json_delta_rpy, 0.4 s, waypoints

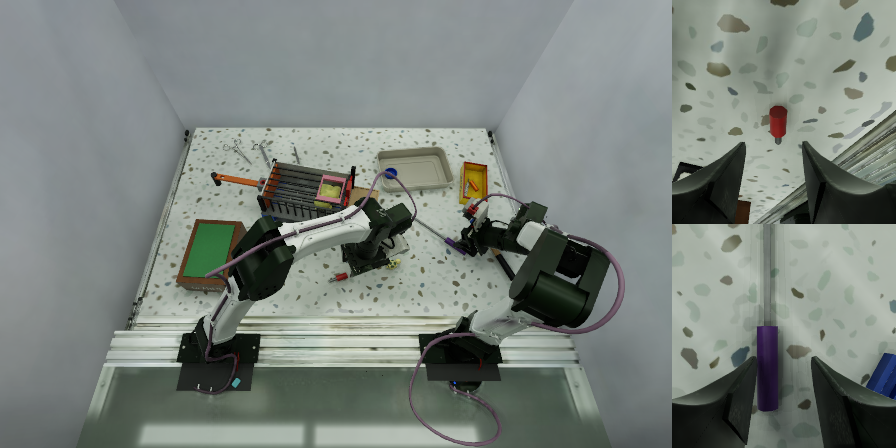R 300 -358 35, 53 57 -63, 77 -64 6, 44. L 201 -30 59, 2 2 -100, -93 -37 -2, 44. Camera -113 11 860, 49 0 -87, 0 -100 0

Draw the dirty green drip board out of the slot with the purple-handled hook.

{"right": {"position": {"x": -10.7, "y": 7.0, "z": -15.1}, "rotation": {"roll": 1.5, "pitch": 3.1, "yaw": -0.4}, "grip": 0.52}, "left": {"position": {"x": 6.0, "y": -59.9, "z": 9.0}, "rotation": {"roll": -19.8, "pitch": -7.2, "yaw": 4.4}, "grip": 0.52}}
